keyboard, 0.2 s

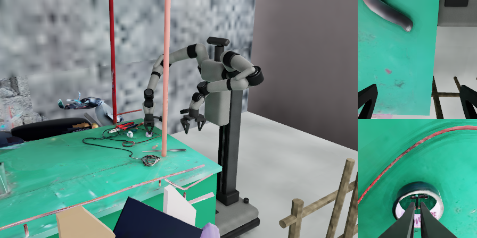R -193 794 1914, -1 100 0, 5 0 -100, 6. L 81 676 1657, -2 100 -1, 83 3 56, 89. Camera 817, 0 34 94, 100 0 0

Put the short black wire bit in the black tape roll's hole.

R> r6 w1 z6
